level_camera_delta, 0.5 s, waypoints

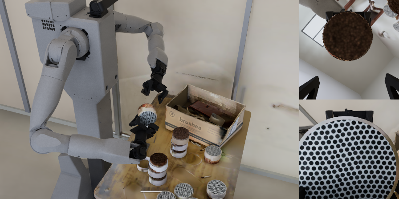R -27 1066 1381, 14 -26 96, 72 69 8, 83. L 25 1001 1484, -12 28 -95, 73 67 10, 89. Camera 1403, 0 56 83, 100 0 0

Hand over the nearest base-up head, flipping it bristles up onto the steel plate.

R501497499501500500487 L496503497498501501501
